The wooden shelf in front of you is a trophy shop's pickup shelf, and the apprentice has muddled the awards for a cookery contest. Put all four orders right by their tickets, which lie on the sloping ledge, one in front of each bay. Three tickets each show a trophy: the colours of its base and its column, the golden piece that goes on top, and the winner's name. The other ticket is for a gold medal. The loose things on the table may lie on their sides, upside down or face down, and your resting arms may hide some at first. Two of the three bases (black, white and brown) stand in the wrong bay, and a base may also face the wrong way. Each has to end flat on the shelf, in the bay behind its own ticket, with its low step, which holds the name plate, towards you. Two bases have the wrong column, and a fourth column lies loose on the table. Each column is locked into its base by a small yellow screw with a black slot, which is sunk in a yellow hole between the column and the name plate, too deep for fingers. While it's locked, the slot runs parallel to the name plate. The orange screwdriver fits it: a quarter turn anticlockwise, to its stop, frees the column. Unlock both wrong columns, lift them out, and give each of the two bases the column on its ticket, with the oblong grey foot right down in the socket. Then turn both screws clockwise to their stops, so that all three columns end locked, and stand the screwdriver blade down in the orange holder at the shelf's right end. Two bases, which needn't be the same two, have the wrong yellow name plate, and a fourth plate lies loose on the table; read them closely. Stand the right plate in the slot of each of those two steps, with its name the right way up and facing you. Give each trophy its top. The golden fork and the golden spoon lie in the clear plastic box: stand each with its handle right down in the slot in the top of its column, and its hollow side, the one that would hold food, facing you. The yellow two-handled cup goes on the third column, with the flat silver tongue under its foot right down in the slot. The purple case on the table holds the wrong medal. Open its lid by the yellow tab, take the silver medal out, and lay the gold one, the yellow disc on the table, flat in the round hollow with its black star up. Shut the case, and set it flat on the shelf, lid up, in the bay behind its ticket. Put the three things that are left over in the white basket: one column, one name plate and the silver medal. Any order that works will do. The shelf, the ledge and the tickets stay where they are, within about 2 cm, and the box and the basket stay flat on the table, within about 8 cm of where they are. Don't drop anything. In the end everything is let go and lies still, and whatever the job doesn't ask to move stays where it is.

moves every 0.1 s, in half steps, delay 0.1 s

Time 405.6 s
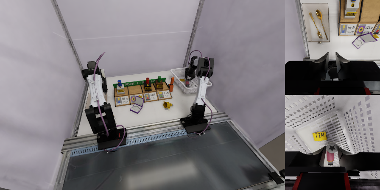C541 R625672511509586550599499483043 L434628407491582557598499518025

R505542485496506502490
R504544480492506505490
R501544474490506505490
R501544470486506505490
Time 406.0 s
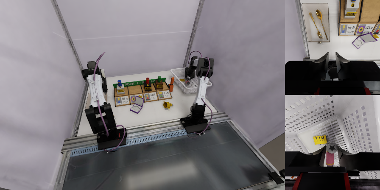C541 R625672513510584553599499483043 L434628407491582557598499518025

R501542466486506505490
R500540464484506506490
R502516478490506503490
R505478506504504500490
